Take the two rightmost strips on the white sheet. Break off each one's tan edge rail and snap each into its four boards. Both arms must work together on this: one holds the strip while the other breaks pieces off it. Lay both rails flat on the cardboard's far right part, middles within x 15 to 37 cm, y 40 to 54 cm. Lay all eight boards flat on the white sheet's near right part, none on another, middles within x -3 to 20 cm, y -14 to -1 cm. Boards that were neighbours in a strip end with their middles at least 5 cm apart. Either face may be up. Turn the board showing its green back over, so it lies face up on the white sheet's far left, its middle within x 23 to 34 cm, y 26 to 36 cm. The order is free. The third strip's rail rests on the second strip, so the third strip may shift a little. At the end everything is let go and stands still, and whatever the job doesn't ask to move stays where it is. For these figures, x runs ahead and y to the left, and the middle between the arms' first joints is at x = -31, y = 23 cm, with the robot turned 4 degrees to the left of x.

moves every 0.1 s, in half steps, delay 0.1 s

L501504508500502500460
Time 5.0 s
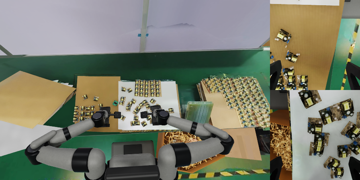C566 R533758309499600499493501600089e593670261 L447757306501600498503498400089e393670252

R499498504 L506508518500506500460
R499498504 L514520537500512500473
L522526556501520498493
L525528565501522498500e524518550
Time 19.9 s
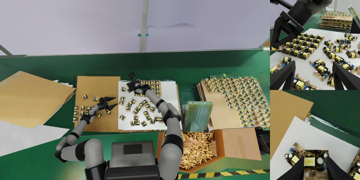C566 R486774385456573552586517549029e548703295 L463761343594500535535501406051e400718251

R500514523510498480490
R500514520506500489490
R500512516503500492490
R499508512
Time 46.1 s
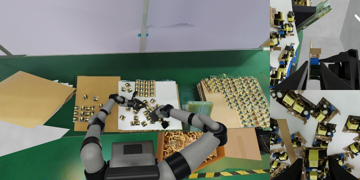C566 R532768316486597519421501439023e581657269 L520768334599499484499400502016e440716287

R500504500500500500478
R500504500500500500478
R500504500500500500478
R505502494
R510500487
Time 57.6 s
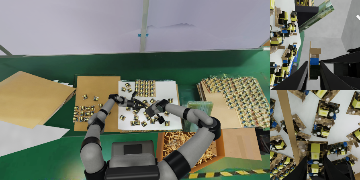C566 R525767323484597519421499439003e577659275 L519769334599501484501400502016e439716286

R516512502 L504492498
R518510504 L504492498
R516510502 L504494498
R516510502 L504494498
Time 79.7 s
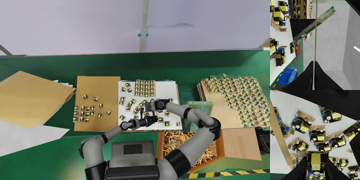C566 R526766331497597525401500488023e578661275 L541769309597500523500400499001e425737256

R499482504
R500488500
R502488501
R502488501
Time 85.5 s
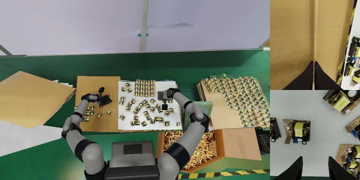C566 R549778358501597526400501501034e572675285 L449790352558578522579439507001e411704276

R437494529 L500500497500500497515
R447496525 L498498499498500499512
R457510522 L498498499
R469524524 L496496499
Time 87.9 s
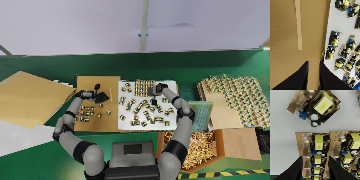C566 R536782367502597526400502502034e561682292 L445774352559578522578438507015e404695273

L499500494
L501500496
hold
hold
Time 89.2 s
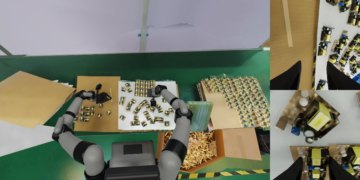C566 R535788366502597525400501503034e560686293 L449772350564574519575434505034e404695273

R501506506 L561486487498508473500
R500504503503500500465 L564484487498510473500
R499502502503500500465 L564486487498510473500
R502502501500500500477 L561490487498508473500
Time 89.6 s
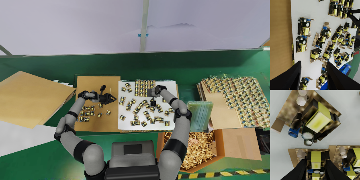C566 R535789367502596526400501504023e559687293 L462768346579561513561421502034e406698274

R500502500500500500478 L561494487497508475500
R501502498500500500478 L560496486497510475500
L560496489498510473500
R510498500 L560498489498508473500
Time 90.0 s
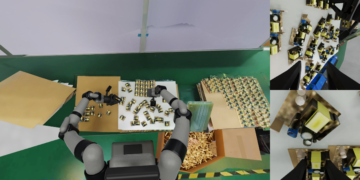C566 R535789367502596526400501504023e559687293 L473767344588546506546411500034e409703275

R520494500 L561500487497508475500
R522478497 L561502487497508475500
R526462493 L560502489497508475500
R519442482501498498490 L557502489497508475500
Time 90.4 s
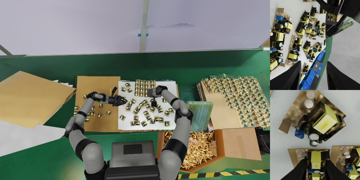C566 R536787365500597525400499503023e562684292 L485767341595531500531405499034e414708277

R514428478502496497490 L557502489499508476500
R515446487 L539500492498504483500
R518466474502490497490 L535500494498504486500
R513480444502480497490 L534500496498504483500
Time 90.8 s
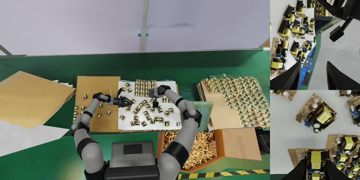C566 R537778361499597526400500499023e568677288 L493767339598521495521402499034e420712279

R509482433501476498490 L535502494498504483500
R510478442503476500490 L539500492498506483500
R512476443503476500490 L533498493498504486500
R505476438503476500490 L532498495498504486500
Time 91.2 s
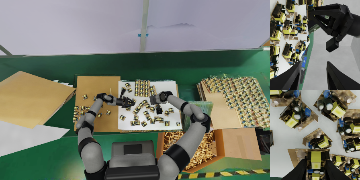C566 R537775345495597525402500479023e575670281 L499768338599511491511401500034e425714282

R507484462501488498490 L520498498499502489500
R506484464503486500490 L517500498499502492500
R503480451503480500490 L516498500499502492500
R503482431502476501490 L518500499499502492500
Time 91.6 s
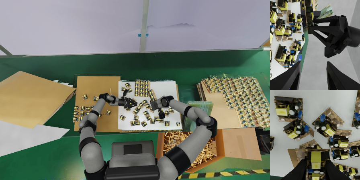C566 R537774336493597524405501468023e578665277 L503768337599505489505400501034e428715283

R508490461500486500490 L514496501501500493500
R507484465503486500490 L512496501502500494500
R502480456503480500490 L509496502502500494500
R502484443502480501490 L509498502502500494500
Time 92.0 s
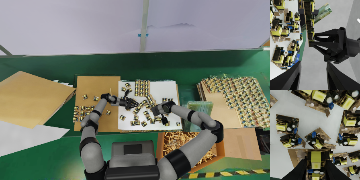C566 R537771323489597523412501453023e581661271 L505768336599502488502400502034e430716284

R506490464500488500490 L508498503
R504486475503490500490 L505500504
R500486477503490500490 L503500502
R500488477502492501490 L503500502501500496500
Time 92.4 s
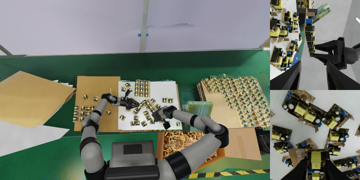C566 R538771316487597522416501446023e583658267 L506768336599501487501400501034e431716284

R503494480502494501490 L503500502
R503492487502494501490 L505500504
R501492493 L503496505
R501494496503498500490 L502498504
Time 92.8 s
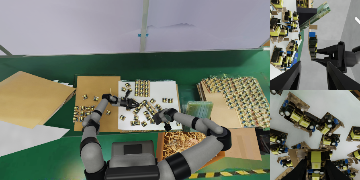C566 R538770312486597521418500442023e584657264 L507768336599500487501400502034e432716284

R501494493501496498490 L502498504
R502494491 L502498504
R502492494502496501490 L503498502
R502494494
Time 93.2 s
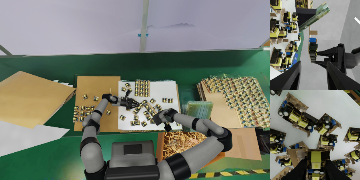C566 R537769311485597521420501440023e584656263 L507768336599500487500400502034e432716284

R503496492
R501496496501498498490
R501496498
R502496501
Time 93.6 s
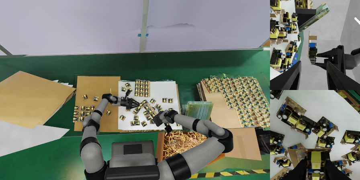C566 R538769309485597520421500439023e585656262 L507768337599499487500400501034e432716284

R500496503
R502496501
hold
hold
hold
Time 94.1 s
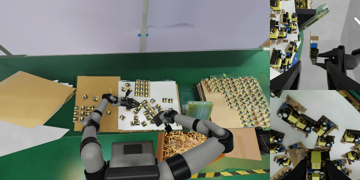C566 R537769309485597521421501439023e584655262 L507768337599499487500400501034e432716284

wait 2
L510500497498500499500
L517502495
L534504489498498499500
L547506486
L547504486
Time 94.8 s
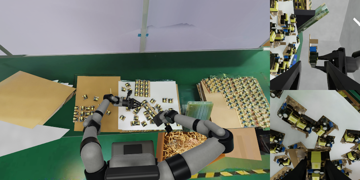C566 R537769309485597521421501439023e585655262 L511768336599498488498400501034e433717284

L540506488
L529504492
L522504492
L515504494
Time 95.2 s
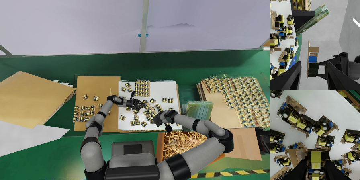C566 R537769309485597521421501439023e585655262 L519767335599498489498400501034e436720283

L509506495
L507504495499500502465
L504504495499500502465
L499506494500500503480
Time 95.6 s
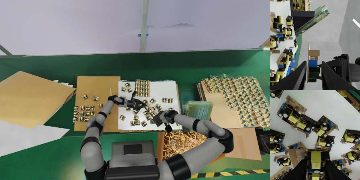C566 R538769309485597521421501439023e585655262 L520767335599498489498400502018e436720283

L499506494500500503485
L501504496499502502485
L501504496499502502485
R502500494 L500504497
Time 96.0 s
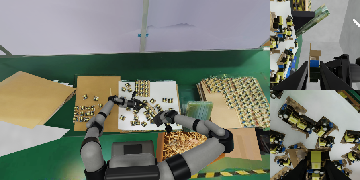C566 R538769309485597521421501439023e585655261 L520768335599498489498400502016e436721283

R507500488 L500502497
R512498481
R517496478
R516488480
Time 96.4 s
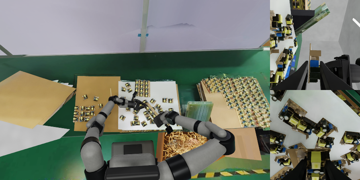C566 R539768307485596522421501439023e585654259 L521767333599497488497400502016e437721283

R514484483 L495504503
R509482489 L495504503
R502484494
R503490492 L503496500
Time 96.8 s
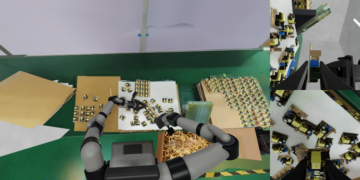C566 R540764305485596522421502439023e586652256 L520769333599498488499400502016e436721283

R503494492 L502496501
R503492492
R503492492
R503492492
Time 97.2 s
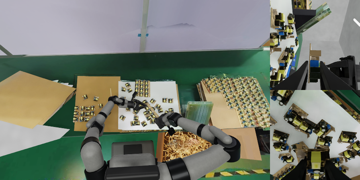C566 R541763305485596522421502439023e586651254 L520768333599498488499400502016e436721283

R501494493
R501494493
R502498494
R502500494
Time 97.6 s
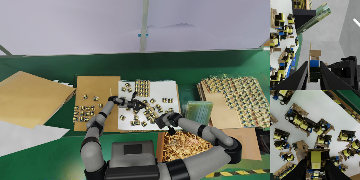C566 R541762304485596522421502439023e586650253 L520768334599498488499400502016e436721283

R502502494
R501502496
R501502496
R501502496
R501502496
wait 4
R506500505500504500490
R513500510500508500490
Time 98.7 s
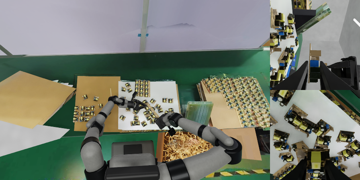C566 R541762304485597521421501439023e587650253 L520768334599498488499400502016e436721283

R531500522500516500490
R548502533500524500490
R558510536501532498490
R560522527500536500490
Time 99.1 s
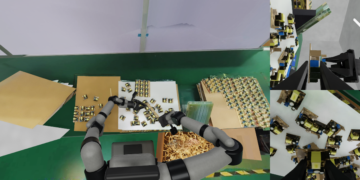C566 R547762307487597522414500449023e587651252 L520768334599498488499400502016e436721283

R564536512501538498490
R567544502501538496490
R541532497500524497490
R539534492500522497490
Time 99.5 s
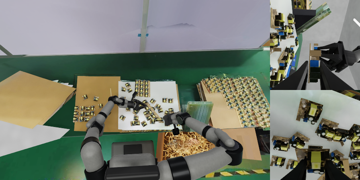C566 R559769308493597523404500472023e589654251 L520768334599498488499400502016e436721283

R546542490501530498490
R547538489501526496490
R545540485498524496490
R543544491500528497490
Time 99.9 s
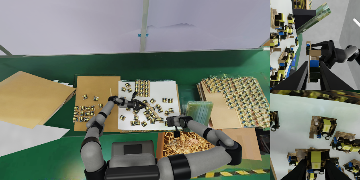C566 R565775306496597524401499487023e590656251 L520768334599498488499400502016e436721283

R543546491501524496490
R529538492500516497490
R517536498500510497490
R513538503
